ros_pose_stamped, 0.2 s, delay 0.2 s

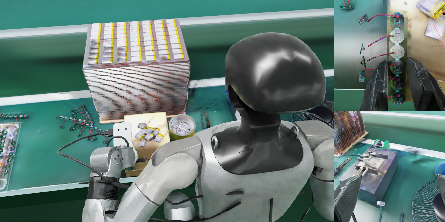R 164 -286 181, 89 35 -29, 36 -93 -4, 82. L 150 257 56, 50 1 -86, 2 -100 0, 18. Camera -217 184 723, 61 -8 -79, -12 -99 0
right_pose: {position: {x: 0.1637, y: -0.2861, z: 0.1808}, orientation: {x: -0.792, y: -0.133, z: -0.583, w: 0.125}}
right_gripper: {position: 0.0822}
left_pose: {position: {x: 0.1496, y: 0.2569, z: 0.0561}, orientation: {x: -0.965, y: -0.008, z: -0.261, w: 0.001}}
left_gripper: {position: 0.0184}

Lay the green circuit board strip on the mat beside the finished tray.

left_pose: {position: {x: 0.1506, y: 0.2558, z: 0.0544}, orientation: {x: -0.964, y: -0.004, z: -0.265, w: 0.001}}
left_gripper: {position: 0.0036}
